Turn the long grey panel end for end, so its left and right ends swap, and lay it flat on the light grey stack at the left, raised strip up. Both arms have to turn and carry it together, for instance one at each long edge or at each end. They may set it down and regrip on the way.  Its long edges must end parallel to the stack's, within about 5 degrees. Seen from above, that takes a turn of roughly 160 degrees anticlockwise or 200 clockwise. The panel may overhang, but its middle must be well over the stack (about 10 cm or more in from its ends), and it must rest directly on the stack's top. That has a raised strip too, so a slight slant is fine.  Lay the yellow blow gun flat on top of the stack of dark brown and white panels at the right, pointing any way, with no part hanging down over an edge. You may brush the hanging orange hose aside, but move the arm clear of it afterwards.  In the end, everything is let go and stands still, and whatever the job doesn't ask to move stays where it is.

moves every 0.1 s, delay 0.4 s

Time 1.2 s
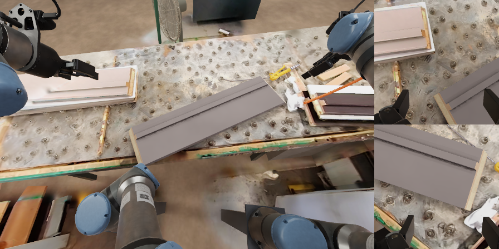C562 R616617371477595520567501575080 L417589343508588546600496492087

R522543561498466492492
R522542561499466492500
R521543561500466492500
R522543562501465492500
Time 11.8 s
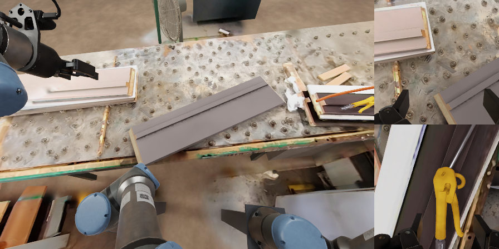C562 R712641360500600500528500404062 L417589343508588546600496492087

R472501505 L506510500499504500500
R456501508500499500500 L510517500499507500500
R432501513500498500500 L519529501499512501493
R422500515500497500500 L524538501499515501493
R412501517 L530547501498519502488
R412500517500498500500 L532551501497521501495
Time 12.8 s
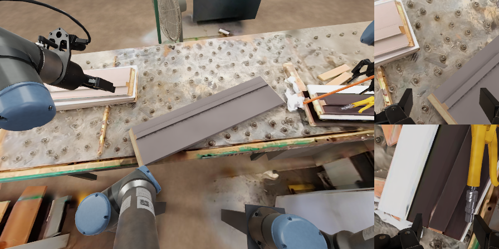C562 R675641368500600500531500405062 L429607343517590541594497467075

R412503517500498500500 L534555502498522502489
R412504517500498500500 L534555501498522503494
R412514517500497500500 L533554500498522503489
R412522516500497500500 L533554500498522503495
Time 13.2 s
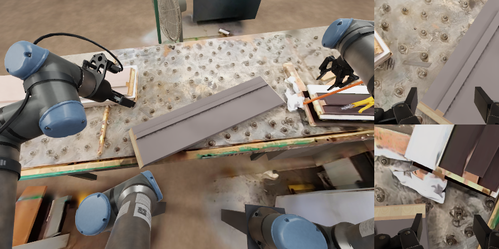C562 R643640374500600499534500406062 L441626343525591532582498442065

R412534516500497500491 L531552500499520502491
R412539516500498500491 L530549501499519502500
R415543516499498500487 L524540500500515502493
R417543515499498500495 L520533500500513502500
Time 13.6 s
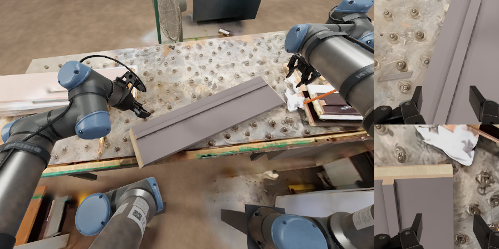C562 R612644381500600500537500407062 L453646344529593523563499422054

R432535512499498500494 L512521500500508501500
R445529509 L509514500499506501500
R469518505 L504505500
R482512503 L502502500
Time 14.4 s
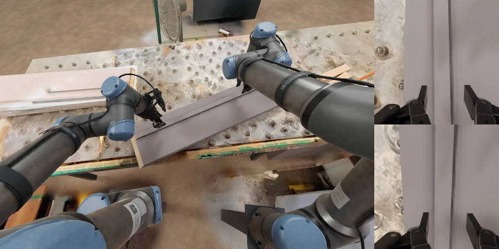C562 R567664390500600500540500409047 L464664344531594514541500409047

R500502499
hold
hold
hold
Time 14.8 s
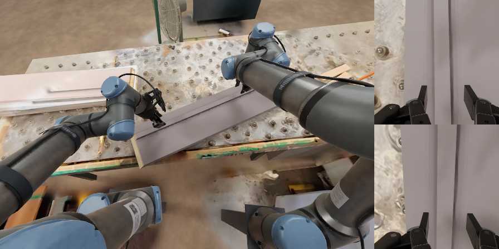C562 R566665390500600500540500409047 L464664344531594514541500409047

hold
R501505500500499500500 L501504501
R501508501 L501507502
R503517502 L503518502
R504524503 L504526501
R504527502 L503529500
R502523501 L502525500
R501515500500500499486 L501516499500500500486
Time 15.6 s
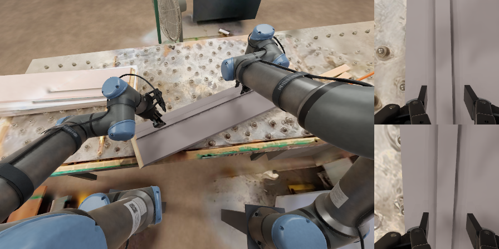C562 R566667390500600500541500409047 L465666345531594514541500409047

R500509500500500499486 L501510498500500500486
R499504502500499499486 L501503496500499500487
R497502504500497500500 L501502494500497499500
R492501511500494500500 L503501488500494499500
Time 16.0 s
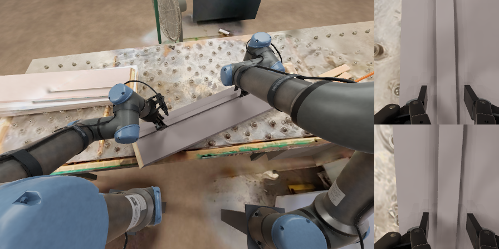C562 R567675391500600500541500409047 L465675345531594514541500409046

R488500516500491500500 L505501483500491500500
R480500523500487500500 L509500475499487500500
R477500525500484500500 L512501470499484500500
R472500528500481500500 L516501466499481499500
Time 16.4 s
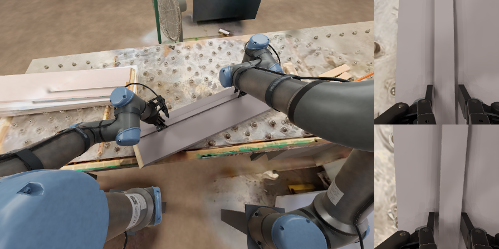C562 R566676392500600500544500410033 L466676343531594516544500410033

R470500528500480500500 L518501466500480500500
R467501527500479500500 L522500467500480500500
R466501525500480500500 L523501468500480500500
R465501522500480500500 L526501471500481500500
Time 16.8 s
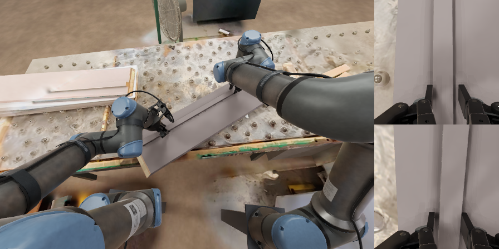C562 R559676400500600500560500420033 L469676334527594521560500420033

R464501521500480500500 L527501471499480500500
R463501518500480501500 L530501474499481500500
R463501516500480501500 L531501475499480499500
R463501512500480500500 L534501478500480499500
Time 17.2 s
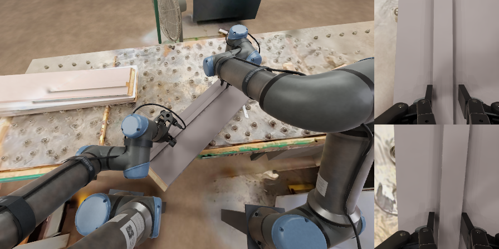C562 R547676409501600500578499437033 L477676323521594527578501438033

R462501511500480500500 L536500478500480500500
R462501507500480500500 L538501481500480500500
R463501505500480500500 L538501482500480500500
R464501500500480500500 L539501484500481500500
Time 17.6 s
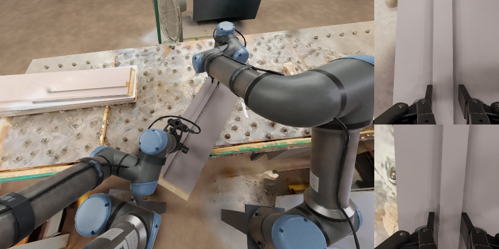C562 R534676415500600500591500459033 L487676314514594531591500459033

R466501499500481500500 L539500486500482500500
R471501497500484500500 L535501490500484500500
R475501497500486500500 L529501492500486500500
R484501497500491500500 L520501495499491500500
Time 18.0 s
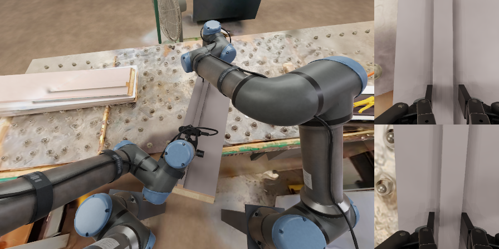C562 R521676417500600500598500482033 L501676308506594534599500483033

R488501498500493500500 L514500497499494500500
R495501499 L506501499
R497501500 L504501499
R499496500500500500513 L500497499500500500513
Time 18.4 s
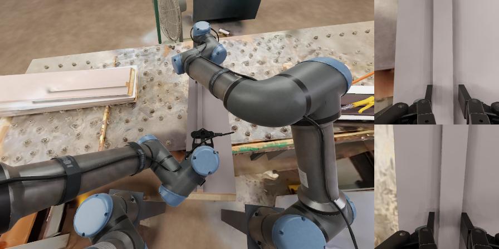C562 R512676416500600500600500500033 L512676305499594535600500501033

R499492500500500500513 L500493499500500500513
R501481500500500500513 L498482499500500500512
R503471501 L497475500
R517473496 L481477506
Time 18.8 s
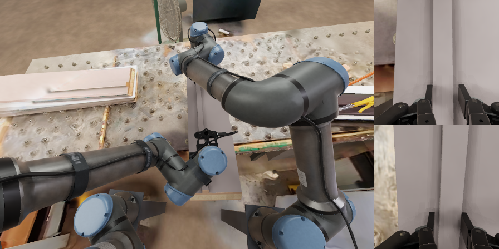C562 R510676416500600500600500503033 L514676305499594534600500503033

R530481490 L466486512
R546491475502500500500 L447496528498500500500
R551495465504500500500 L440498540496500500500
R553498450505500500500 L439500559495500500500
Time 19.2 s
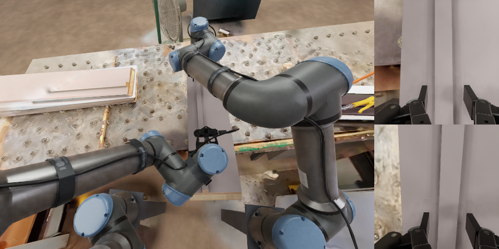C562 R512669416500600500600500503046 L512668305499594534600500503046

R549497442506500500500 L444501567494500499500
R537497434506500500500 L458501576494500499500
R528497433507500500500 L468501578494500499500
R514498433507500501500 L484501579494501500500
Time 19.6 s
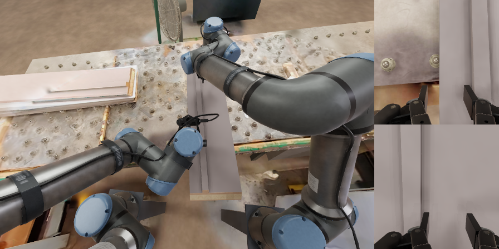C562 R529667404500600503600500503046 L492667319499595531600501503046

R507498432507501501500 L491502578493501500500
R500498432506501501500 L500501578493500500500
R498498432506501500500 L502502578493500500500
R492498432506500500500 L510502578494500500500
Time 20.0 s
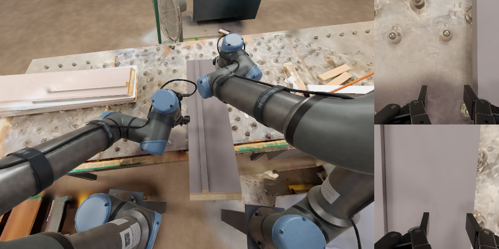C562 R540667379500599511600500503046 L479667347499597524600500503046

R487498432507500500500 L515502577494501500500
R476498433507500500500 L527502577494500500500
R470498433507500500500 L535502577493500499500
R462499433506500500500 L545503577493500499500
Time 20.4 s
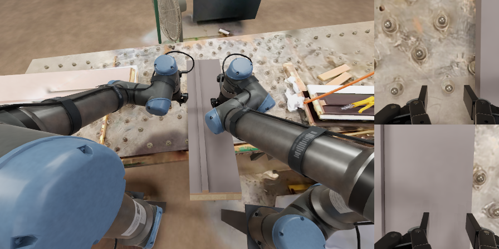C562 R539667354500598518600500502046 L480667375499599516600500502046

R460499433506500501500 L548502576493500499500
R460499438506500500500 L548503570494501500500
R463499443506500500500 L544503564494500500500
R472499456504500500500 L533504549495500500500
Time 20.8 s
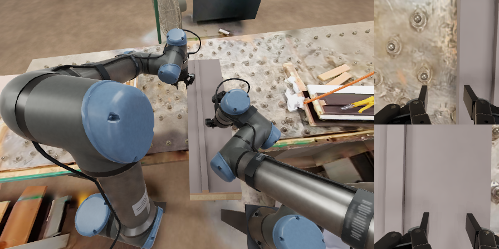C562 R529667330500597526600500502046 L491667404500600509600500502046

R479500466503500501500 L525503538496500500500
R490499482 L513503519
R494500490 L508502511
R499499498 L503503501
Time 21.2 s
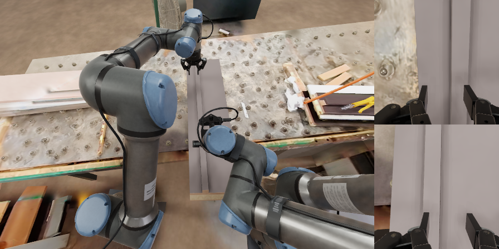C562 R515667309500595533600499502046 L507667428500600502600500502046

L502502501
L501502498
L501502499
L501502499
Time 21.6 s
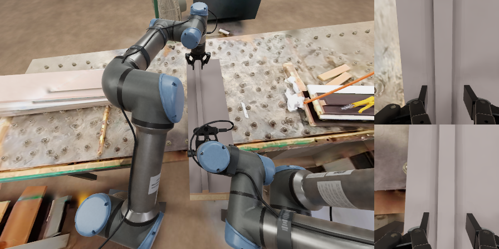C562 R512667304499594534600500502046 L511667434500600500600500501046

hold
hold
L501502499
L501502499
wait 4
R500503500 L499503500
R500506500 L499506500
R501515500 L498514500
R502521500 L498520500
R502523500 L498522501
R501520500 L498519501
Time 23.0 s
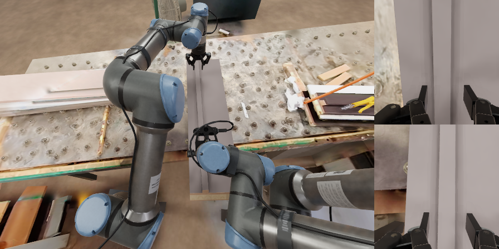C562 R512667304499594534600500502046 L511669433500600500600500501046

R501513500500501499487 L498512501500499500487
R502508500500500499487 L498507500500499500487
R505503499500499500487 L497502500500498500487
R508502498500497500500 L496500499
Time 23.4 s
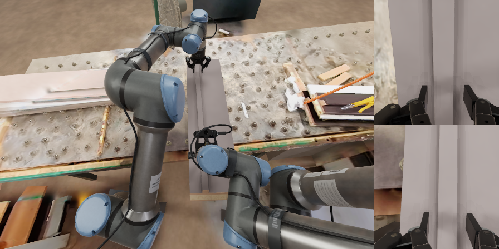C562 R513674304499594534600500502046 L511676433500600500600500501046

R519501495500495500500 L492499495500494500500
R528501493500492500500 L489497491501491500500
R543501490500487500500 L483496485501486500500
R550501490500485500500 L480496482501485500500
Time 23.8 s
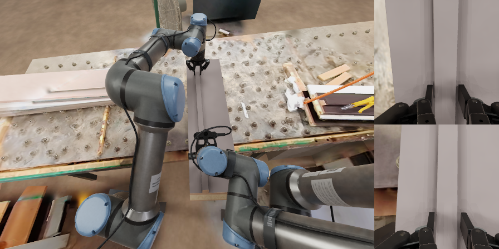C562 R514676304499594534600500503033 L510678433500600499600500503032

R557501491500482499500 L477496477500483500500
R558501493500482500500 L476496474500482500500
R559501495500481500500 L477496470501481500500
R560501497500482500500 L478496469501481500500
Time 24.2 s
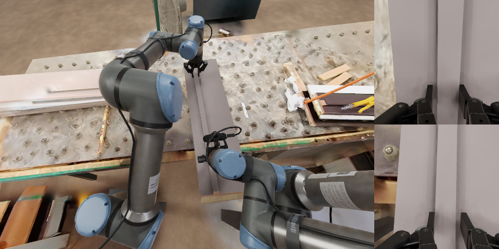C562 R527676301494594534599500517033 L505678428500600499599500517032

R557501501500481499500 L479496467501481500500
R556501503500481499500 L478496467500481500500
R552501508500481500500 L478497465501481500500
R550502510500482500500 L478497465501481500500
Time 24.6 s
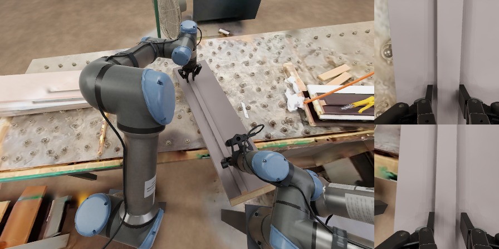C562 R548676299486594532592500539033 L497678417500600499592500539032

R544502516500482500500 L476497464501481500500
R540501518500481500500 L475496464500481500500
R533501520499482500500 L477497467500483500500
R529501520500484500500 L479497469500484500500
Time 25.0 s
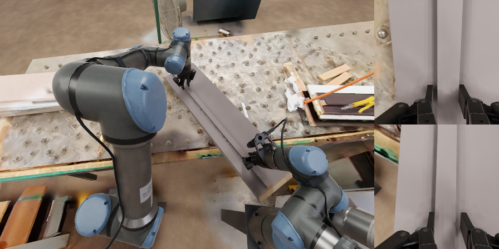C562 R567676301479594528581500559033 L490678404500600499581500559032

R520501517500488500500 L484498476501487500500
R516501514500491500500 L487498480501490500500
R508500508500495500500 L493498490501494500500
R505500505500497500500 L496497494500497500500
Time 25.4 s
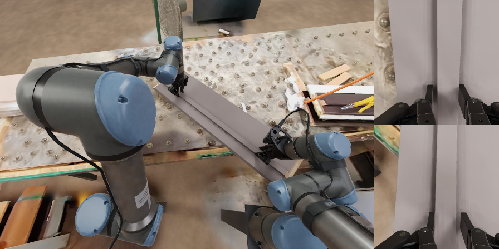C562 R579676308474594522565500576033 L482678392500600499566501575032

R501497501500499500523 L498496500500499500513
R501493501500499500523 L499494500500500500513
R504482499500500500523 L499491501501500500513
R507474499500500500510 L499487502
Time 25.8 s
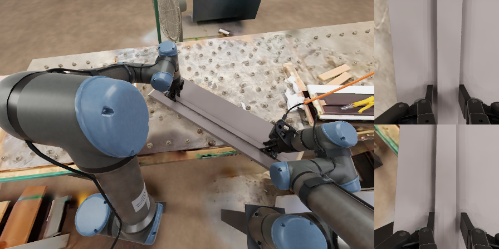C562 R584676312472594520559500581033 L479678386500600499558500581032

R525474495495504502500 L494488506
R539480491491508504500 L489491509
R561489485483517509500 L477495518
R570495482478522513500 L470498523
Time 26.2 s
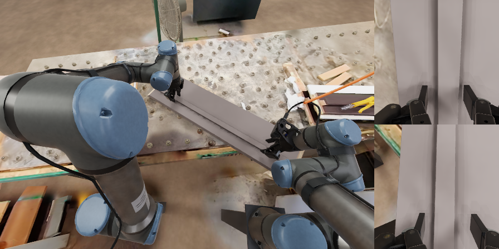C562 R585671312472594520558500581056 L479676386500600499558500581046

R578499482474529520500 L462499529
R577500482475531524500 L461499529
R569500484478533529500 L463499527
R562500486481534532500 L467499525
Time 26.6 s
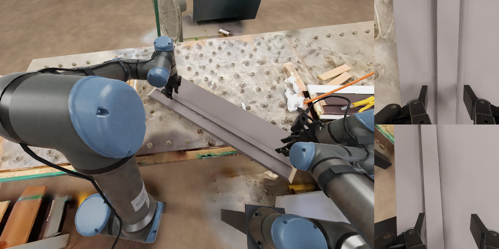C562 R604665307466594509571519568056 L472674391500600500558500581046

R543500491486535534500 L477499518
R530500495489536535500 L483499513
R512506499495535535500 L492499505
R506512501498534534500 L495499503
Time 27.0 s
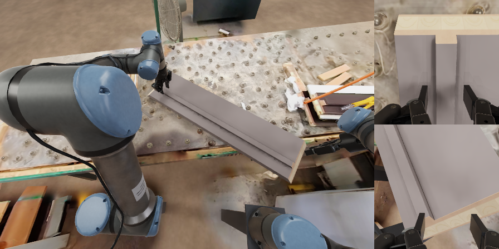C562 R629665301438578503576559527056 L460674400500600500558500581046

R500523502502530529500 L499499501
R500530502503526525500 L499499501
R500532501504519517500
R500529500504514513500
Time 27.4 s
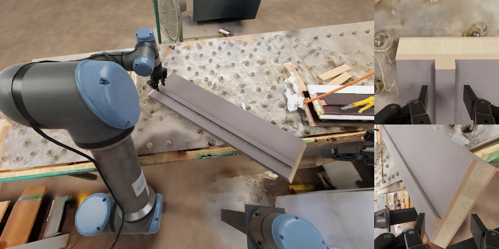C562 R637666300417547530547588492056 L456674403500600500558500581046

R499518500502508506500
R499511500501505504500
R499503500
hold
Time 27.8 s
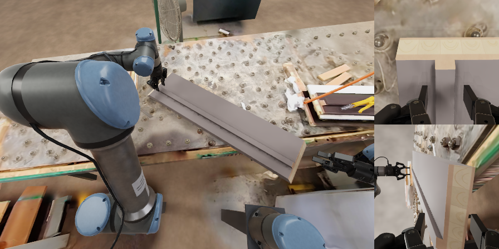C562 R637676300419524554521597488056 L456674404500600500558500581046

hold
hold
R496500503 L500501500
R493499507 L500502500
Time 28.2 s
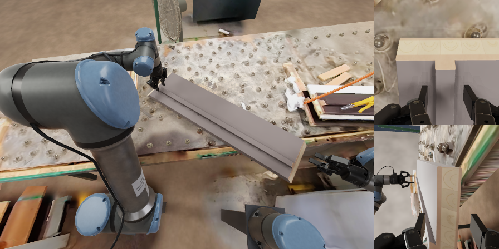C562 R637679300421521557517598488056 L455674404500600500558500581046

R489500510 L500504500
R488500510 L501506499
R486502510 L501507498
R486501510 L501507498
R487501510 L501506498
R487501510 L501506499
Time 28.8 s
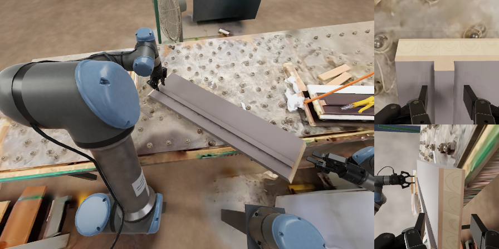C562 R634679303421521558517598488056 L455674404500600500558500581046

R488502510 L501506499
R488503509 L501506499
R489502508 L501506498
R490502507 L501505498
